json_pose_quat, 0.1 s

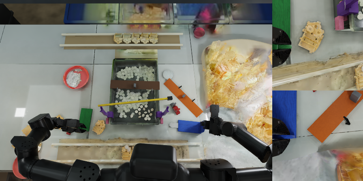R 318 -409 68, 25 -2 -97, -11 -99 0, 8. L 282 413 68, -4 -50 -86, -100 9 0, 8. Camera 74 59 1389, 35 0 -94, 0 -100 0
{"right": {"position": [0.318, -0.409, 0.068], "rotation": [0.005, 0.991, -0.053, 0.126], "gripper": 0.008}, "left": {"position": [0.282, 0.413, 0.068], "rotation": [0.190, 0.652, -0.712, 0.177], "gripper": 0.008}}

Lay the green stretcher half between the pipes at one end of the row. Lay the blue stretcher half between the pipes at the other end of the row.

{"right": {"position": [0.319, -0.409, 0.069], "rotation": [0.005, 0.990, -0.054, 0.130], "gripper": 0.000}, "left": {"gripper": 0.000}}
